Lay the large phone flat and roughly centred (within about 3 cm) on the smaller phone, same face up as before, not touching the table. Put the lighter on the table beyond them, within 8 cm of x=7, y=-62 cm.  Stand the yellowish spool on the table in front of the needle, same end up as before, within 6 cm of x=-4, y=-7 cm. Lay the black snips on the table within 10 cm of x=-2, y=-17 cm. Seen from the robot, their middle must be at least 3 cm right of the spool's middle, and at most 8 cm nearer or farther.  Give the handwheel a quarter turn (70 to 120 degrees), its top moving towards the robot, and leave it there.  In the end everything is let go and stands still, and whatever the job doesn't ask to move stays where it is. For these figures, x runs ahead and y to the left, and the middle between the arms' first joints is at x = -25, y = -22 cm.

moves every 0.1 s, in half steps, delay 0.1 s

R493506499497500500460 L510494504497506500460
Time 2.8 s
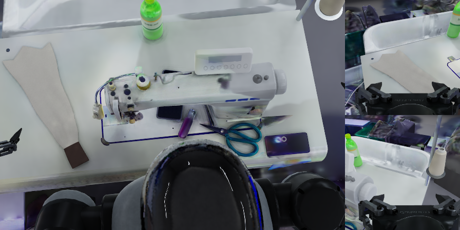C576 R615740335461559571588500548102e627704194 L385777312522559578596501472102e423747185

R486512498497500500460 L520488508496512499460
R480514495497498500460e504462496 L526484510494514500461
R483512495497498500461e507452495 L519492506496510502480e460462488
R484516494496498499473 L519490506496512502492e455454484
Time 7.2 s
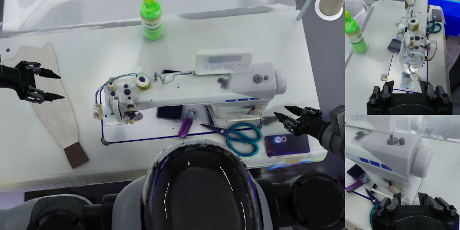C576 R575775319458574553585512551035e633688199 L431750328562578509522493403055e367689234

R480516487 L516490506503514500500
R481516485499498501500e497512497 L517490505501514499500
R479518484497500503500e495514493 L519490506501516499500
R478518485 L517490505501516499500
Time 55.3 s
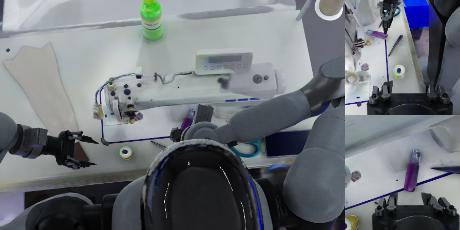C576 R508806306487596523596518478048e604725320 L448790290567575497496500400059e372701212

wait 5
R503502511501502499500
R505506524503504497500
R504508528
R504508528504502498500
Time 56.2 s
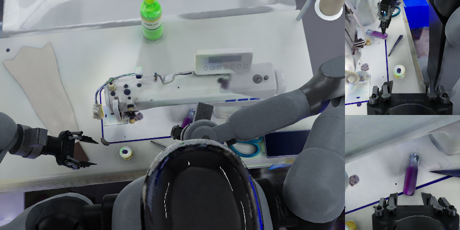C576 R509807309489596524596517477048e603725320 L448790290567575497496500400059e372701212

R506508529506502497500e498486509
R507508528506502497500e496486510
R504504517
R503510508
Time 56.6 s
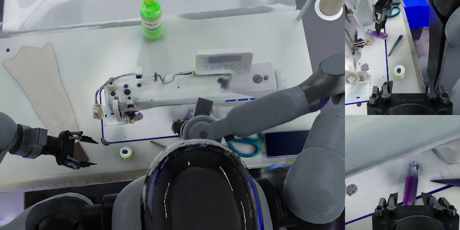C576 R510808314491596527596516476048e603723321 L448790290567575497496500400059e372701212

R500516506
R503518506
R502518504
R502512504
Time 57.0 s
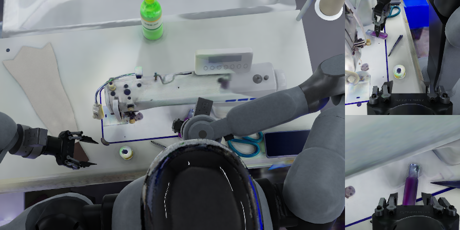C576 R510811315491596527596516476048e603724321 L448790290567575497496500400059e372701212

R503510503
R502510504
R502510504
R500504503500500500460
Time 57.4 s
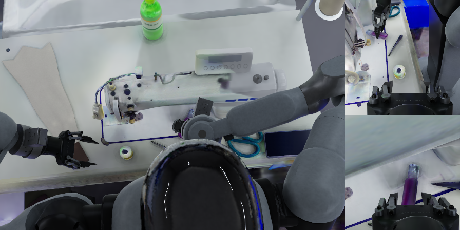C576 R511813315491596527596516476048e604724320 L448790290567575497496500400059e372701212

R500502500500500500460e497494506
R500500500500500500462
R500500500500498500475
R500500500500500500475
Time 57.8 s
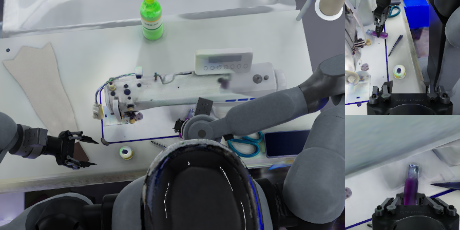C576 R511814316491596527596516476025e603723321 L448790290567575497496500400059e372701212

R500500500500500500475
R499492499
R497484497
R495474493
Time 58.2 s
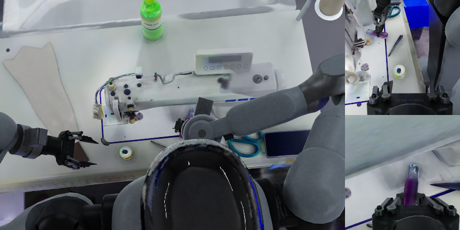C576 R511813316491596527596515476025e603723321 L448790290567575497496500400059e372701212

R494470492
R494474495
R494486497
R497494497
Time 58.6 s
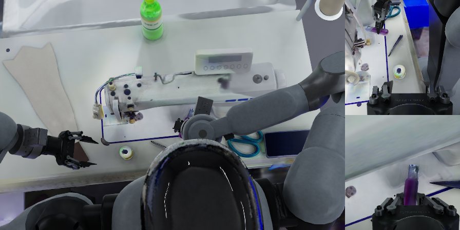C576 R510809315491596527596516476025e603722322 L448790290567575497496500400059e372701212

hold
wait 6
R506496497503490503490
R514492494507480504490
R525490490510474504490
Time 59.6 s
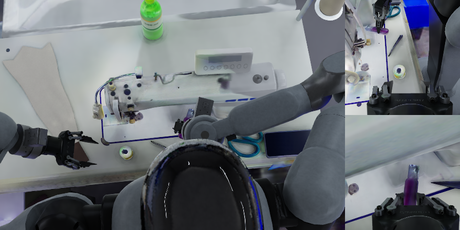C576 R510807314488595528597518481025e605720321 L448790290567575497496500400059e372701212

R525488487510470504490
R521492489506478503490
R521494492506478503490
R524494492509470502490
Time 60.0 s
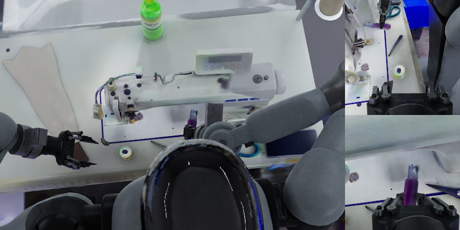C576 R514805312478592531598522503025e615714317 L448790290567575497496500400059e372701212

R522496493504480501490
R522496493504480501490
R522494493509468502490
R532498489507464501490
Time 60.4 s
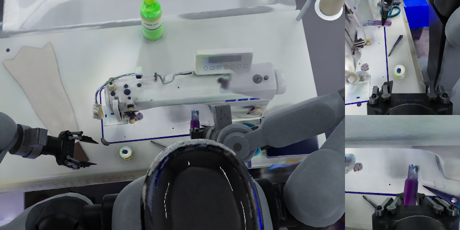C576 R518804311472591531595523521025e622708312 L448790290567575497496500400059e372701212

R533498490506466500490
R532498491507466498490e555466439
R531498490508466500490e553470435
R532500489506468500490
